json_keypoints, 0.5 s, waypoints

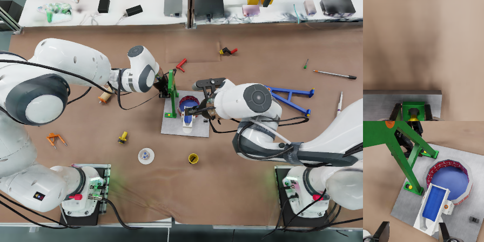R 271 -11 240, 28 38 -88, 29 -91 -30, 58. L 468 121 28, -3 -27 -96, 100 -8 -1, 26. Camera -10 28 930, 33 2 -94, 0 -100 -3
{"right": {"points": [237.1, -57.3, 346.0, 259.5, 24.1, 252.2, 281.9, -47.0, 228.5]}, "left": {"points": [471.7, 153.0, 143.1, 491.3, 119.0, 27.4, 445.4, 122.7, 27.7]}}

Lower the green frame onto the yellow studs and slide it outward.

{"right": {"points": [237.0, -57.4, 346.1, 259.3, 24.2, 252.3, 282.0, -47.5, 228.4]}, "left": {"points": [470.7, 153.8, 143.7, 497.3, 119.5, 28.0, 438.3, 123.9, 28.2]}}
